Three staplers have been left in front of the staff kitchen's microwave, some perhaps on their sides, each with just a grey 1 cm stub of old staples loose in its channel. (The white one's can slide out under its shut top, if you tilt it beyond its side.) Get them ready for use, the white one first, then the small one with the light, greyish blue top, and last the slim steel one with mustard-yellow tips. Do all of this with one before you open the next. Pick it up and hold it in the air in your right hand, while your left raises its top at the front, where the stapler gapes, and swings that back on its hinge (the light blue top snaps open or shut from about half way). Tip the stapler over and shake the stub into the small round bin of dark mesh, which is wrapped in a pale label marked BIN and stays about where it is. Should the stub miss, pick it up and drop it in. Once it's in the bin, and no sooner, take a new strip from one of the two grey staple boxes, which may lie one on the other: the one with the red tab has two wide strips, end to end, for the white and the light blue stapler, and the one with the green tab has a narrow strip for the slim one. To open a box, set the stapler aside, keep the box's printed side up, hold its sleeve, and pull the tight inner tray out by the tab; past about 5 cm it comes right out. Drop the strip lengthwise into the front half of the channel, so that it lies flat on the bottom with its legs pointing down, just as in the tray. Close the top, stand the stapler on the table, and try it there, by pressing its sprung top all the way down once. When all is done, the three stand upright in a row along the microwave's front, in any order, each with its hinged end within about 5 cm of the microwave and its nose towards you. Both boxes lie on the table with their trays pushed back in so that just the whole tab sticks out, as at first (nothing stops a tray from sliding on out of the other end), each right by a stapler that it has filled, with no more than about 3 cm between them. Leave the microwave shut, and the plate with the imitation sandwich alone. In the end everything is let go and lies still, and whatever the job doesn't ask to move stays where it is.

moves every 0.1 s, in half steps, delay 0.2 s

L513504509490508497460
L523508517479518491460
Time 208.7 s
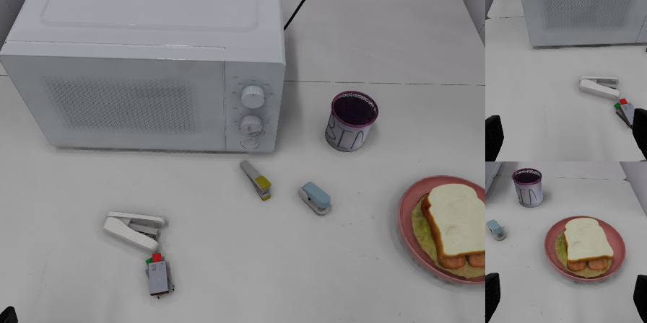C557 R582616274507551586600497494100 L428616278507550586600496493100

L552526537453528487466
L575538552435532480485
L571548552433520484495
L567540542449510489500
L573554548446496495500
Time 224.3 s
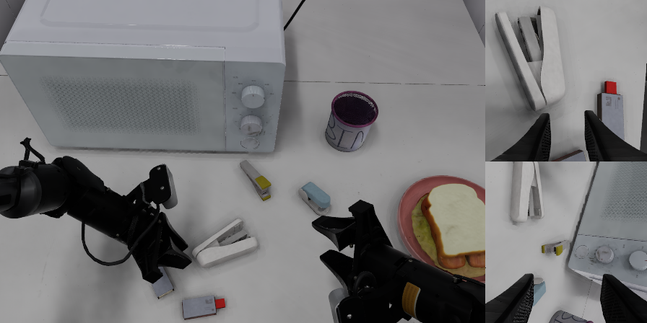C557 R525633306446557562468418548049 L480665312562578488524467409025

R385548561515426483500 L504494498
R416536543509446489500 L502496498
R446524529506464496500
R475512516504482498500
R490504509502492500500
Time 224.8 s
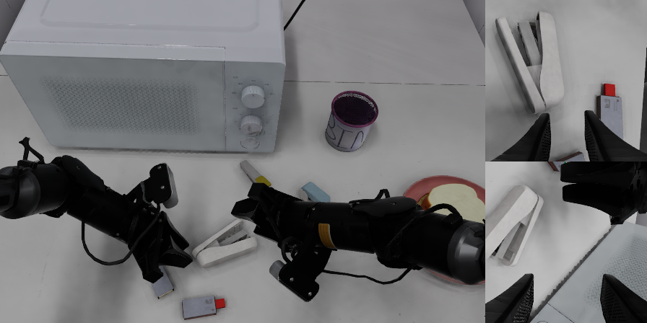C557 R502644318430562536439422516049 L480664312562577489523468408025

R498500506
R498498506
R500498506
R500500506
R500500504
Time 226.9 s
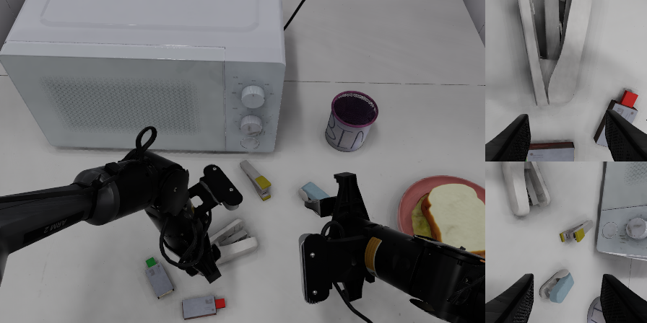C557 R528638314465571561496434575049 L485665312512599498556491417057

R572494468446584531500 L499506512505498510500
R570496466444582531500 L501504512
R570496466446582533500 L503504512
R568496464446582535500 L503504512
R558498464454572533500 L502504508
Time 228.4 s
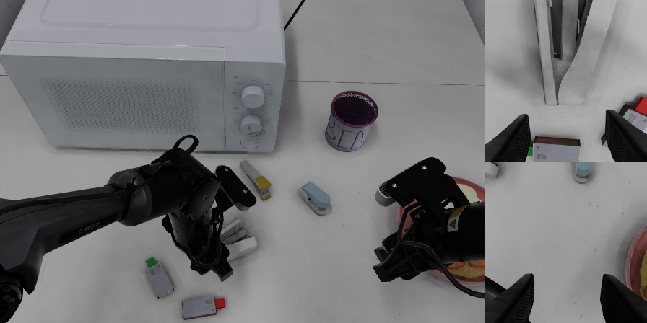C557 R555637304483594530587500550049 L484667314499600500560501420057

hold
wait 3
L500506502498498498500
L500514502
L500528504498498496500
L502538504496498496500
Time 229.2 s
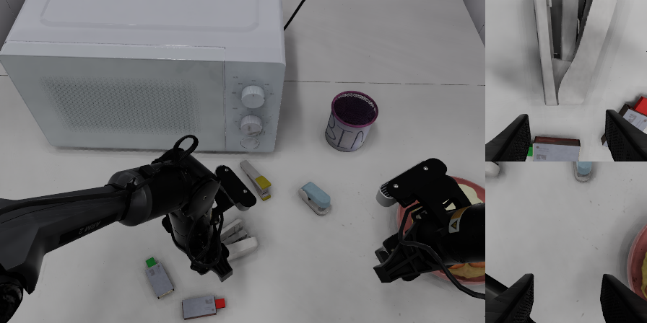C557 R555637304482594530587500550049 L484667314499600500560501420057

L500546502
L498550496
L496542496
L496534494
L496522494
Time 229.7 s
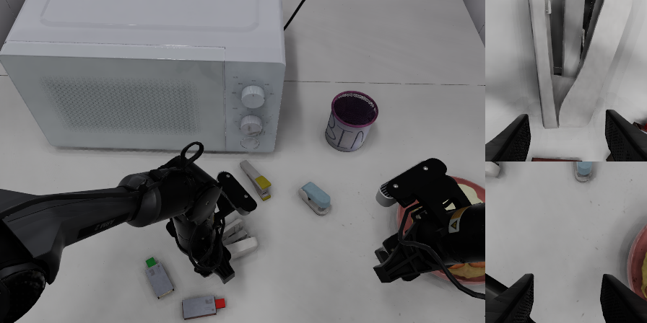C557 R555637304482594530587500550049 L485674315500600499560500420057

L496514494
L496508494
L496508494
L496506496
L496504498
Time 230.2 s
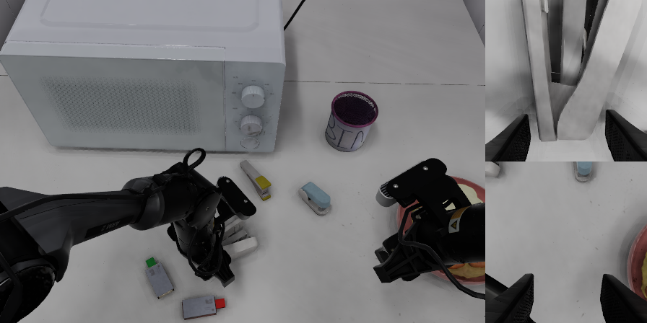C557 R555637304482594530587500550049 L485677314500600499561499420057

L498502500500500500467
L500500500500500500467
L500500500500500500482
L500500500500500500489
L500500500500500500489
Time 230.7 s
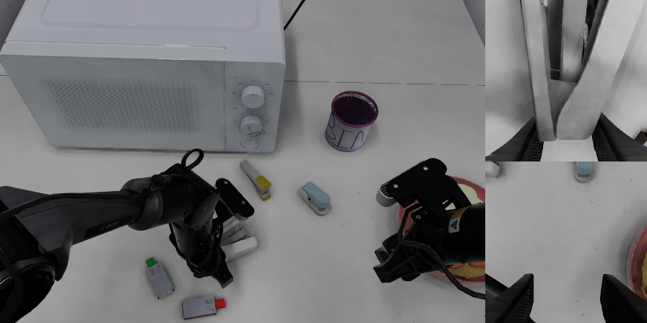C557 R555637304482594530587500550049 L484677314500600498561498421037

L500500500500500500489
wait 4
R492502506508488496500 L500490500
R485502511515478491500 L500480500
R467504522533456484500 L498460496497502490490
R458508529547438475500 L500442496495504480490
R450510533556426471500 L498436494490508463490
R448510537560422468500 L497440490487512449490
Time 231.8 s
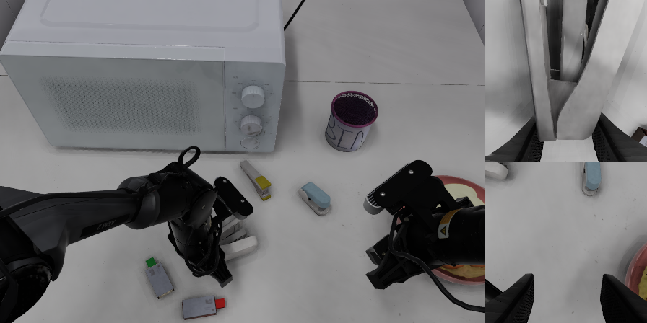C557 R549637306481590539575488565049 L484674314505600497560495421037

R446512537562420468500 L499452490487514445490
R442512536560418470500 L504460494491514446490
R436518534558416470500 L508470496496510460490
R432524532556414471500 L508476498498506474490
R426528530553412475500 L508482496499504488490
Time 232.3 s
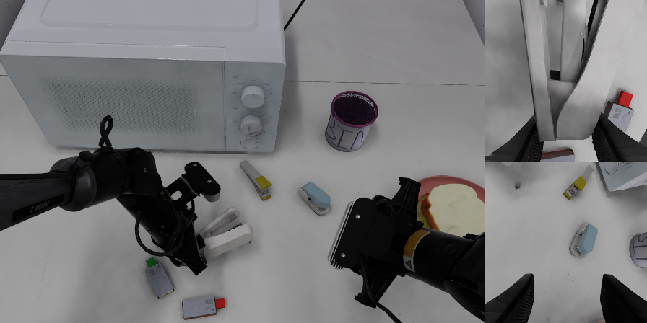C557 R538638313470574560527446580049 L483667313537592487549469419037

R424530529551408479500 L506484496500504494490
R419534527543406487500 L504484494
R415538521538400492500 L504486496
R411540519532398502500 L504488498
R409536521531398512500 L502492498
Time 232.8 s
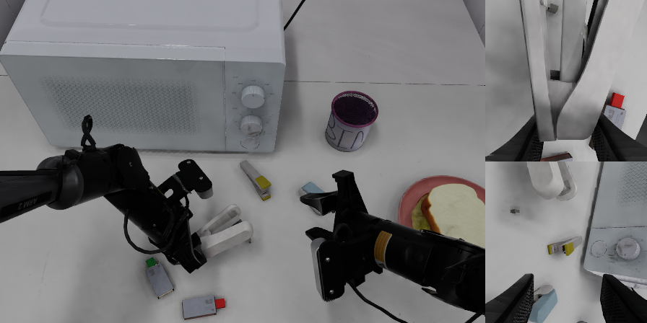C557 R524644320445560558477422559049 L484666313541590486547467418037

R417534517525406519500 L502496502
R428534510519414521500 L502496502
R454524501511440515500
R474516494505464510500
R491508490500482506500
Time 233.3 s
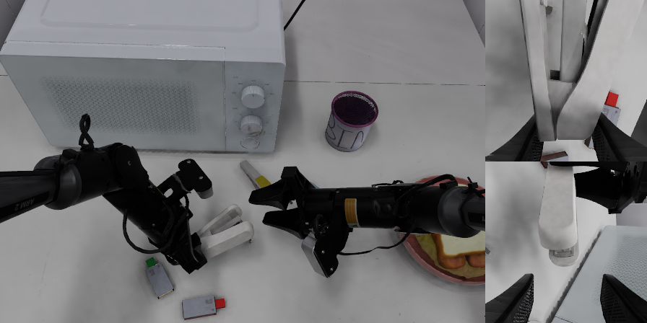C557 R507651326414546522458412520049 L484665312541590486546466418037

R498506492500492504500
R502506494
R502506494
R502506494
R502506494
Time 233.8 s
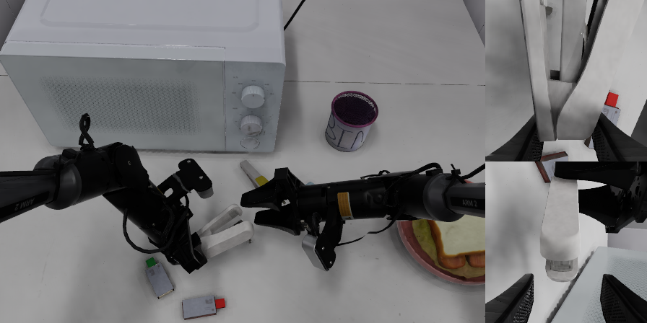C557 R505652326411543514458410512049 L484665312541590486546466418037

R504506496
R504504496
R502502496
R500502496
R500502496
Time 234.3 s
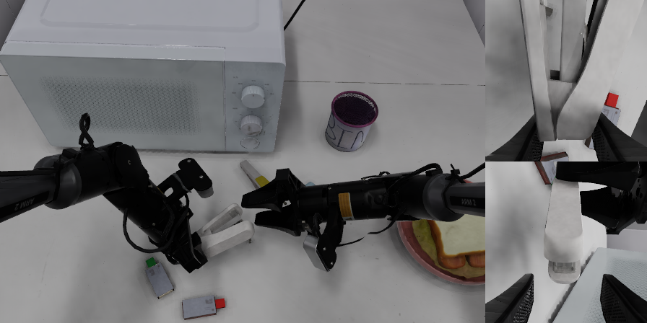C557 R505652326410542513459410513049 L484664312541590486546466418037

hold
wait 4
R494504498
R488506499502502500500
R476512499
R464518500504504502500
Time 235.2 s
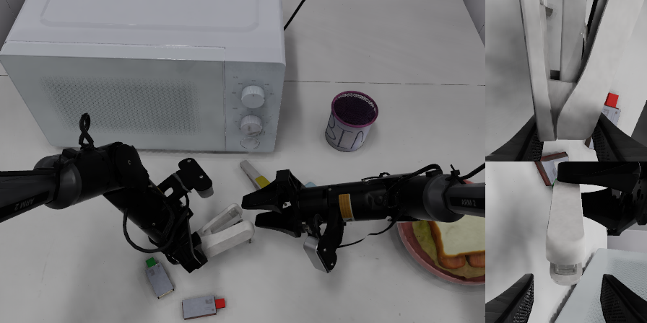C557 R505652325410542512459410513049 L484664312541590486546466418037

R460522506
R461524510
R471518512
R479510513
R489502515
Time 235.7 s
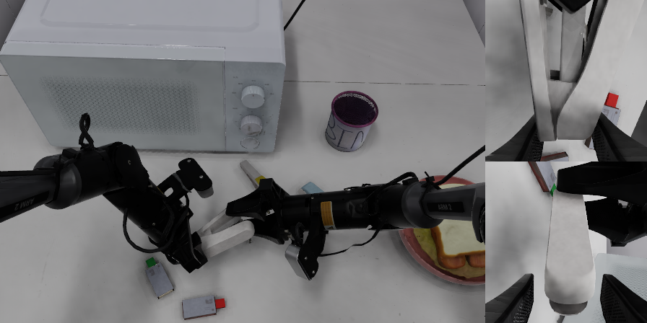C557 R498656324410541513461409514049 L484664312541590486546466418037

R495500514
R497500512
R497500512
R497500512
R498500508
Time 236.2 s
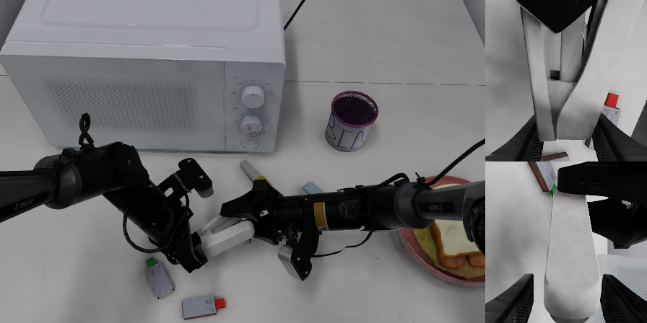C557 R497657324410541513461409513049 L484664312541590486546466418037

R498500504502500498465
R498500502502500500465
R498498500502500500480
R500498500500500500486
R500500500500500500487
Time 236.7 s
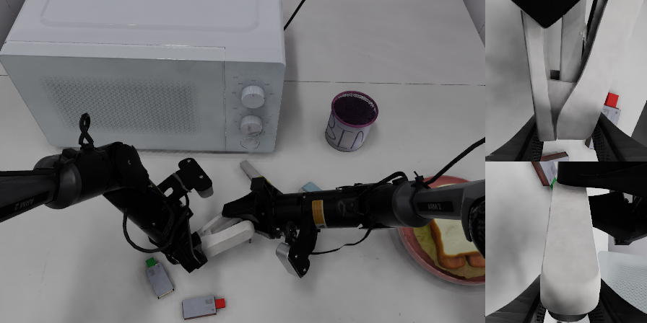C557 R496657326410542515460409513029 L484664312541590486546466418037

R500500500500500500487
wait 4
L500500500500500500522
L500502500500500500522
L500502500500498500514
hold
R498496498
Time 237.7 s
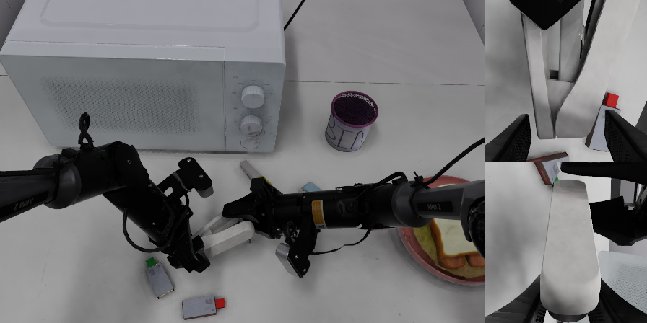C557 R496657326411542515459410512029 L484664312541590486546466418057

R498496498
hold
L496496500
L492492502
L484472503
L476458503
R514494499490510501490 L472448506
R530490500480518501490 L472446506
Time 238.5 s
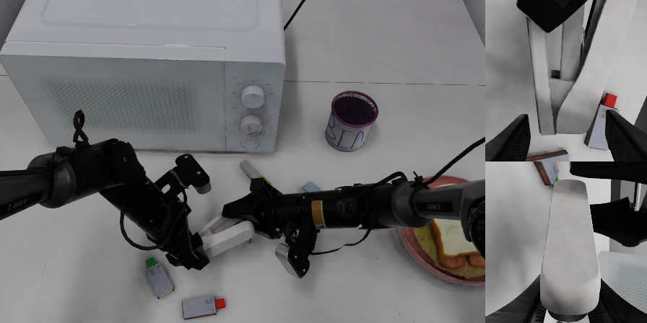C557 R496657326411542515459410513029 L483661313543590487547466419057

R554486499460540504490 L494454504496482504500
R574484502444556503490 L516462505494464504500
R584486505432568504490 L540466506488436503500
R584488505428574504490 L556464507486418501500
R586492503428574504490 L559466513482408495500
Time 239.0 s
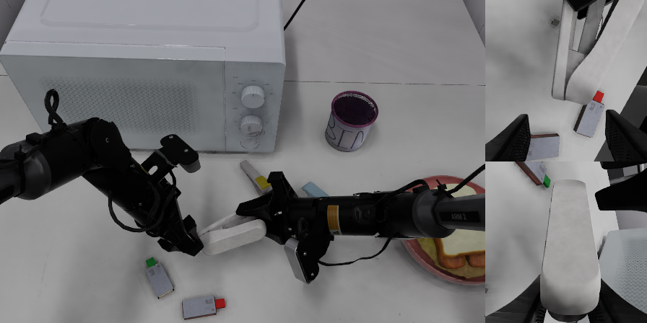C557 R504654325414545523467415541029 L482652314543590490558464427057

R588496503428574504490 L555468515479404491500
R582500503438564502490 L551470515477404485491
R574502500448552501490 L551470513475404483491
R552506497470532498490 L549472511473406478500
R534506496484518497490 L547476511471406476500
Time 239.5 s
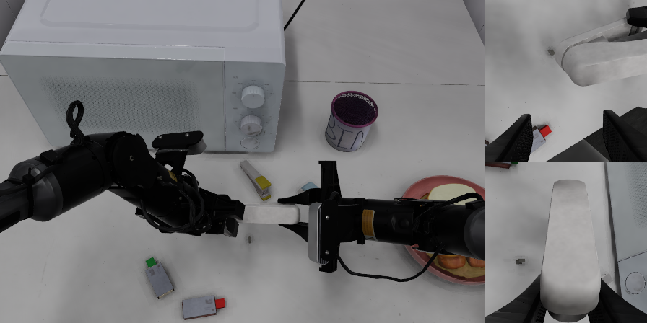C557 R519652326427556538502446584029 L494645315548588506587454483051

R520506497496506494490 L547478511468410472500
R514506499 L547482509464412470500
R512506501 L549482509462414466500
R512504501 L553482509462416464500
R512504501 L557484511462422462500
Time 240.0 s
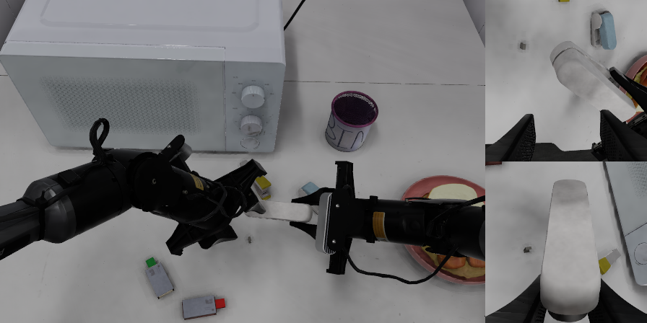C557 R523652325430560539512456589029 L505641316554582520566444550049

R510504499 L559486513462426462500
R506504500 L549492511472446472500
L537498510481464481500
L521500509493484490500
L510502507500494498500
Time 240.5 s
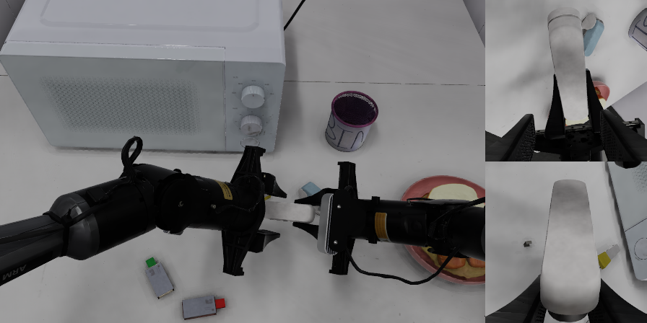C557 R524652325432562540511455589029 L515637316560575529516453587049

L506504508
L506504506
L506504506
L506504506
L504502504
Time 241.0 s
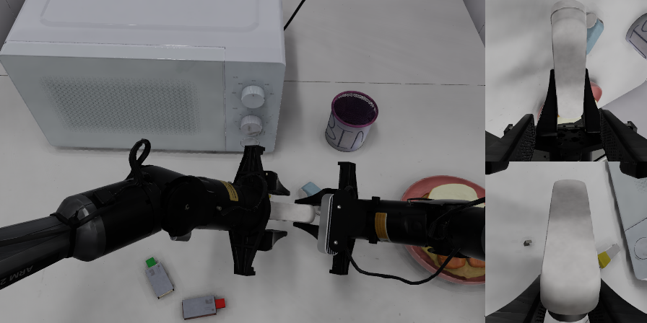C557 R524652325432562540511455589029 L516637317560574530509456589049

L502502504
hold
hold
hold
hold
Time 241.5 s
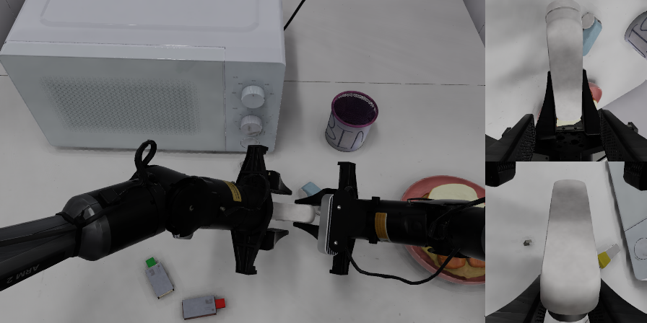C557 R524652325432562540511455588029 L517638318560574531511454588049

L504504502
L508510504
L517520509
L523528513
L527530514
L527530512
L521522509
L514514505
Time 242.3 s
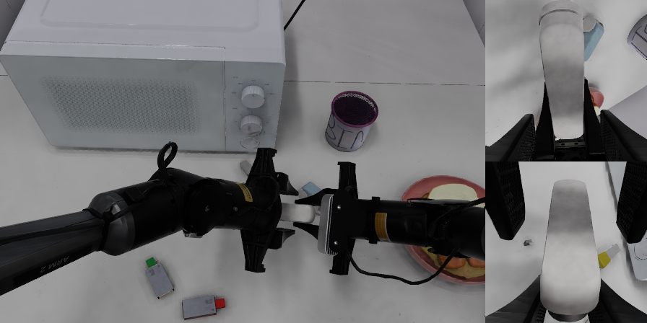C557 R524652325432562540511455588029 L521643320559574531511454588049

L508504502
L506500500
hold
hold
hold
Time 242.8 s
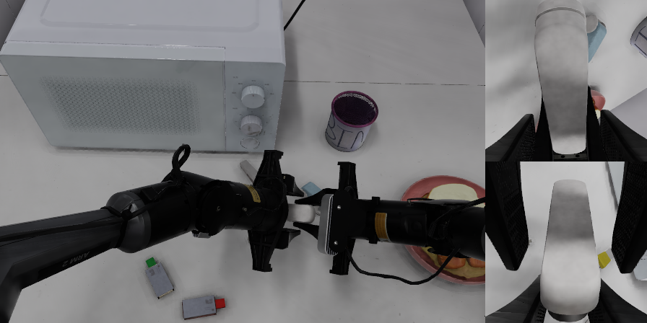C557 R524652325432562540511455588029 L523646321559574531511454588049

hold
L500500498500500498476
L500500500500500498476
L500500500500500498489
hold
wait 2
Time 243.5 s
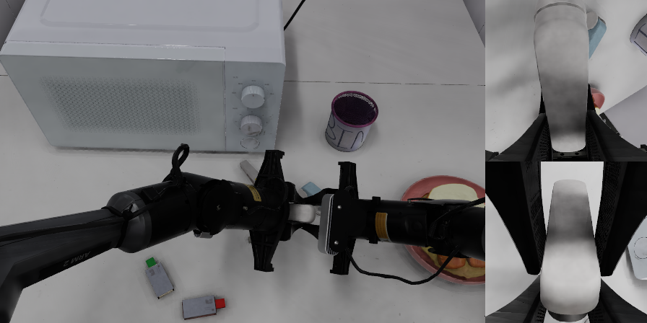C557 R525653325432562540511455588029 L523645321560573531511454588028

hold
hold
hold
hold
L494498496
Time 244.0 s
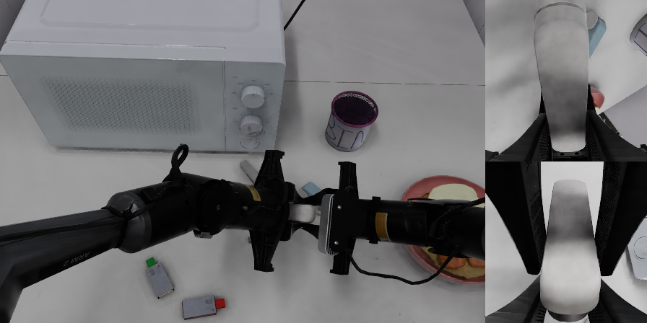C557 R525653325432562540511455588029 L523645321561573531511453588028

R500500500500500504490 L492494494500502500500
R500502500 L485488491498504498500
R502502500500500508490 L483480487498508496500
R504506502500500508490 L477478485498510494500
R506510504500502508490 L473478484498510494500
R510514503500504506490 L469480486498512494500
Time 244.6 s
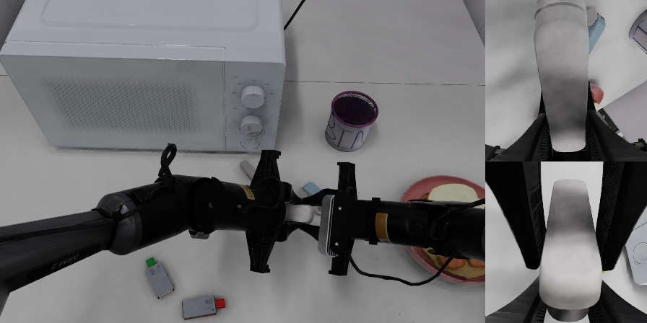C557 R523651325429558539511454588029 L522643320563571530511453588028

R514518505 L465482488498512494500
R518518507498504502490 L461486490498512494500
R518518507500504502490 L459490492498512496500
R514516505500502504490 L458494495498512496500
R506510502500502508490 L458498497498512496500
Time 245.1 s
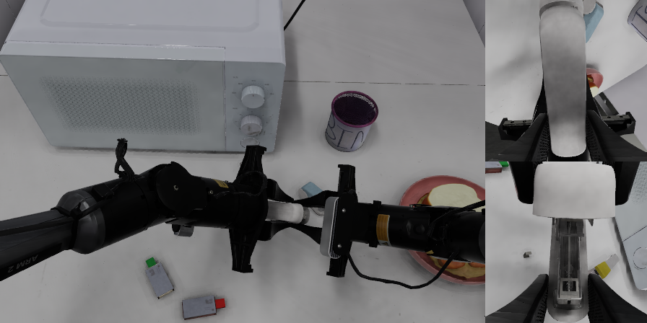C557 R523653325427555540514455588029 L517638318569567526513454588028

R502504502501500510490 L458500499498512496500
R500502502503500510490 L460502498498512496500
R500498500503500512490 L460504500498510496500
R498498500503500512490 L462506502498510494500
R496496500503500514490 L462508502498512494500
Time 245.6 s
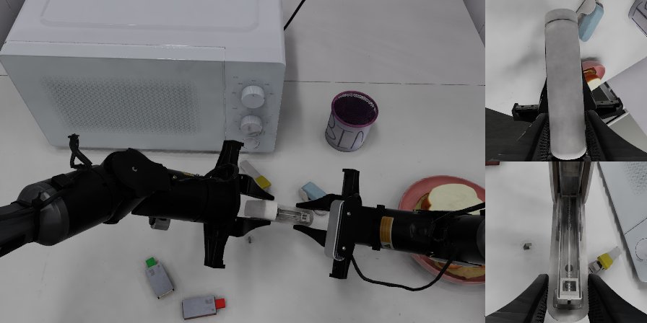C557 R525656325426553541516455588029 L509636318574564520516454587028

R494494500503498514490 L462510504498512494500
R494492498505498514490 L464512506498512494500
R494492498503498514490 L464514508498512494500
R494494498503498514490 L466520508498512496500
R494496498503498512490 L469524510498510496500
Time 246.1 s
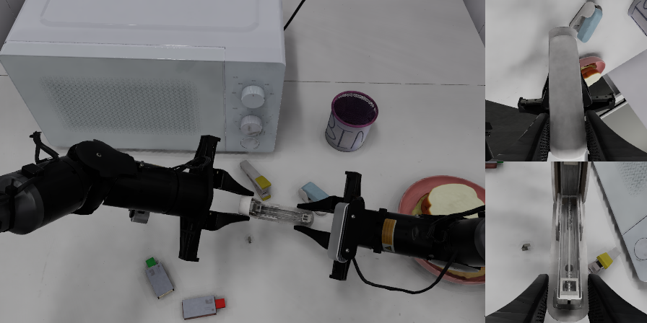C557 R525657326423549542519455587029 L503636319579560515518454587027

R494496496503498512490 L476522507500510498500
R494494496501498510490 L484520505500508498500
R494492496501498510490 L490516501500506500500
R492490496500498508490 L494512498
R492488496500498508490 L496512496
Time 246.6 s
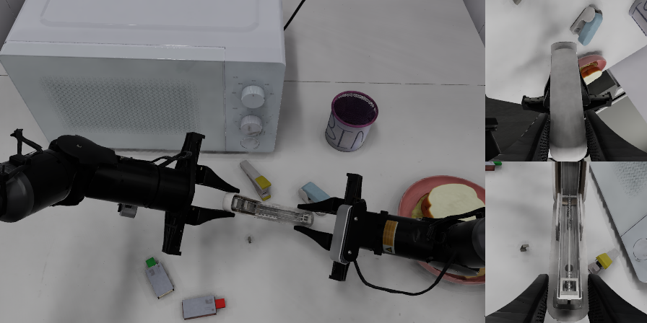C557 R526658326422547542520455587029 L499637321581557512519455587027

R492488496500498508490 L498510496
R492490496500498508490 L498510494
R494490496500498506490 L500510496
R494490498 L500510496500504502518
R494490498 L500508496500502502518
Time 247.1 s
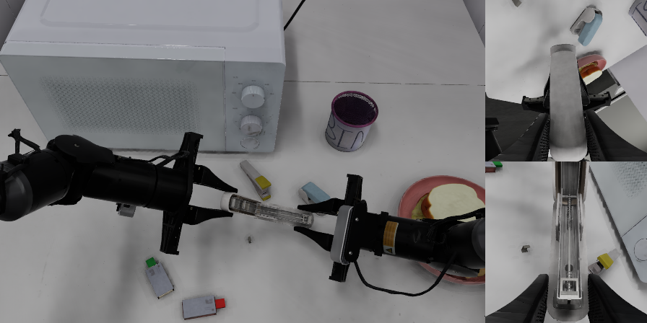C557 R526658325421546542521456587028 L498638321581557511520455587027

R498496500 L500502498500502500509
R504506502502500494490 L500494500
R504508502502502494490 L502494500
R504508502502502494490 L502494500
R506508502 L502494500
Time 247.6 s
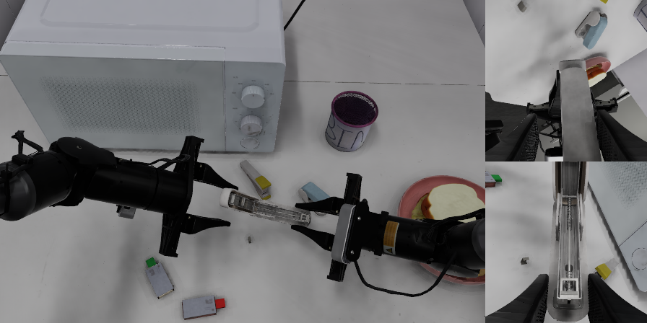C557 R524655325419541541522457587028 L498640321581558510522455587044

R506508502 L502494498
R504506500 L502494498
R502504500 L502496500
L502496500
L502496500
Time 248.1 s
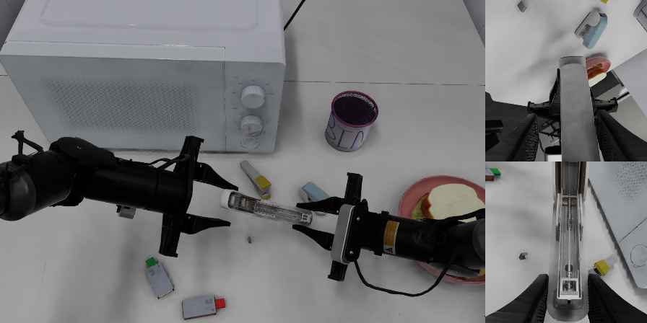C557 R525656326420543542522455587028 L498640321581558510522455587044

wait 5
L492492500
L484486499
L468476496
L453468493
L455474487504502508500
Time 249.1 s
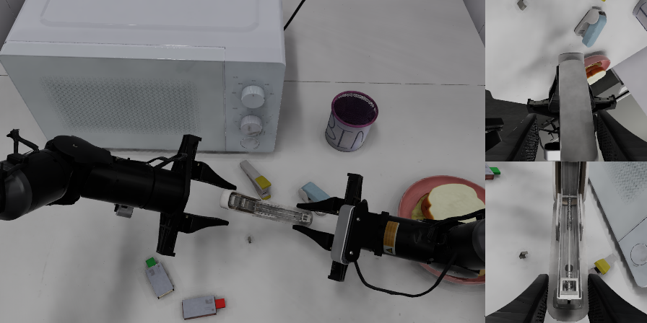C557 R525656326420543542522455587028 L497638321581557510521454586044

L461486482509506513500
L471504476528516530505
L474518471545526543505
L476526473561534554500
L477532477570538558500
